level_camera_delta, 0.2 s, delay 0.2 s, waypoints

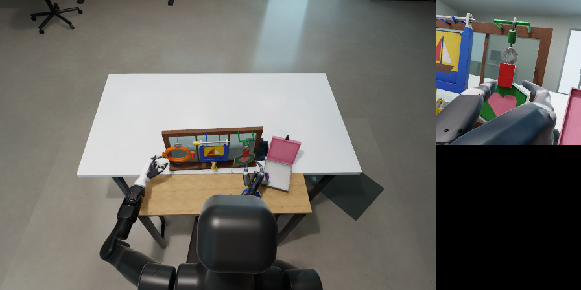R 165 1025 590, -31 -29 90, 95 -15 28, 36, tips 2 88 169, 1 142 182, -12 97 120, -32 101 120, -51 103 118. L -231 1056 616, 96 -8 28, -28 0 96, 28, tips -13 109 156, -14 161 161, 5 116 106, 20 117 104, 41 119 104. Camera 1200, 1 83 56, 100 -1 0

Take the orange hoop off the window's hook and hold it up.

R500500500499499499506t500502499i500500500 L518496504501500502505t500501500i500499500m500500500
